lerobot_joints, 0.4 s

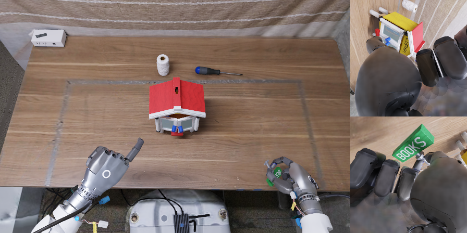R joints -112 -7 24 -144 -28 -19 19, 341 -297 128, 43 58 -69, -66 72 20, 6, tips -32 -157 228, -27 -168 227, -14 -149 134, 6 -152 126, 27 -156 120. L joints 113 29 -27 -150 89 -19 15, 357 165 262, 73 -11 -67, 57 -43 70, 88, tips -55 120 235, -58 220 232, -9 137 133, 10 139 129, 36 142 126. Camera 108 25 1037, 43 -1 -90, -1 -100 0
{"right_j1.pos": -112.5, "right_j2.pos": -7.3, "right_j3.pos": 23.8, "right_j4.pos": -144.3, "right_j5.pos": -28.3, "right_j6.pos": -18.5, "right_j7.pos": 19.5, "right_grip.pos": 7, "right_thumb_x.pos": -31.7, "right_thumb_y.pos": -156.6, "right_thumb_z.pos": 227.5, "right_index_x.pos": -27.4, "right_index_y.pos": -168.1, "right_index_z.pos": 226.9, "right_middle_x.pos": -14.3, "right_middle_y.pos": -149.0, "right_middle_z.pos": 134.5, "right_ring_x.pos": 6.0, "right_ring_y.pos": -151.6, "right_ring_z.pos": 125.5, "right_little_x.pos": 26.7, "right_little_y.pos": -155.6, "right_little_z.pos": 120.2, "left_j1.pos": 112.7, "left_j2.pos": 29.3, "left_j3.pos": -27.1, "left_j4.pos": -150.4, "left_j5.pos": 89.0, "left_j6.pos": -19.2, "left_j7.pos": 15.2, "left_grip.pos": 93, "left_thumb_x.pos": -54.8, "left_thumb_y.pos": 119.7, "left_thumb_z.pos": 234.6, "left_index_x.pos": -58.2, "left_index_y.pos": 219.9, "left_index_z.pos": 232.4, "left_middle_x.pos": -9.0, "left_middle_y.pos": 137.4, "left_middle_z.pos": 132.7, "left_ring_x.pos": 10.2, "left_ring_y.pos": 139.4, "left_ring_z.pos": 129.0, "left_little_x.pos": 36.1, "left_little_y.pos": 142.0, "left_little_z.pos": 125.5}

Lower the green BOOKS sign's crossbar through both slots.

{"right_j1.pos": -115.0, "right_j2.pos": -5.4, "right_j3.pos": 29.5, "right_j4.pos": -141.9, "right_j5.pos": -17.8, "right_j6.pos": -7.6, "right_j7.pos": 20.4, "right_grip.pos": 0, "right_thumb_x.pos": -31.7, "right_thumb_y.pos": -156.6, "right_thumb_z.pos": 227.5, "right_index_x.pos": -27.3, "right_index_y.pos": -168.1, "right_index_z.pos": 226.9, "right_middle_x.pos": -14.3, "right_middle_y.pos": -149.0, "right_middle_z.pos": 134.5, "right_ring_x.pos": 6.0, "right_ring_y.pos": -151.6, "right_ring_z.pos": 125.5, "right_little_x.pos": 26.7, "right_little_y.pos": -155.6, "right_little_z.pos": 120.2, "left_j1.pos": 111.5, "left_j2.pos": 29.8, "left_j3.pos": -20.9, "left_j4.pos": -150.2, "left_j5.pos": 93.7, "left_j6.pos": -18.8, "left_j7.pos": 22.6, "left_grip.pos": 96, "left_thumb_x.pos": -54.6, "left_thumb_y.pos": 120.1, "left_thumb_z.pos": 234.7, "left_index_x.pos": -58.0, "left_index_y.pos": 219.4, "left_index_z.pos": 232.5, "left_middle_x.pos": -9.1, "left_middle_y.pos": 137.5, "left_middle_z.pos": 132.5, "left_ring_x.pos": 10.2, "left_ring_y.pos": 139.4, "left_ring_z.pos": 129.0, "left_little_x.pos": 36.1, "left_little_y.pos": 142.1, "left_little_z.pos": 125.4}
